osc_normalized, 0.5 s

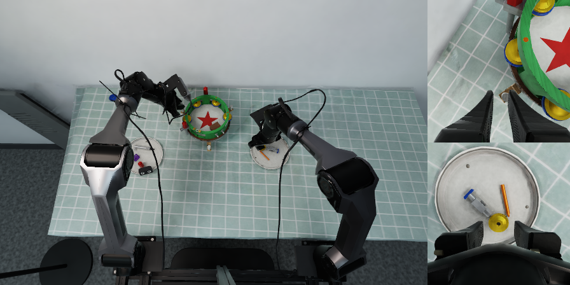R 379 -127 34, 1 0 -100, -51 86 0, 43. L 504 186 95, 25 -44 -86, -88 -48 -1, 16. Camera 36 50 851, 39 1 -92, 2 -100 0

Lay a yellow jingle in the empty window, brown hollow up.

[0.000, 0.000, 0.000, 0.000, 0.000, 0.000, 0.12, -0.090, -0.002, 0.455, -0.244, 0.010, 0.352, -0.01]
